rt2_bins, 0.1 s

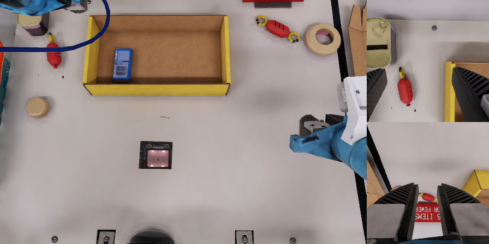R 275 -266 289, 54 4 -84, -7 100 0, 26. L 517 237 277, 43 1 -90, 3 -100 1, 81. Camera 122 -29 834, 27 1 -96, 0 -100 -1

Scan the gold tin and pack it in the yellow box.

0 128 128 128 128 128 128 185 137 143 129 128 125 129 36
